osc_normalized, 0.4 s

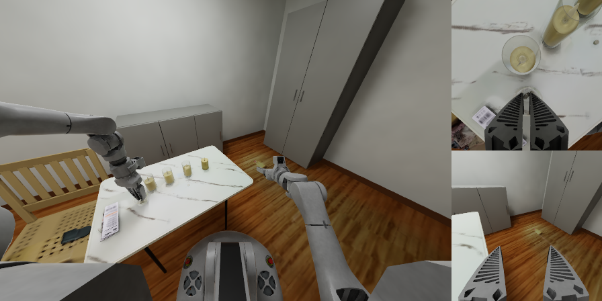R 487 -243 72, 86 -2 -51, -1 -100 2, 119. L 301 463 34, 0 0 -100, -17 -99 0, 16. Base. Camera -117 24 601, 84 0 -55, 0 -100 0

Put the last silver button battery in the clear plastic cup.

[0.000, 0.000, 0.000, 0.000, 0.000, 0.000, -0.98, 0.015, -0.013, 0.039, -0.005, -0.005, -0.002, 0.76, 0.000, 0.000, 0.000]
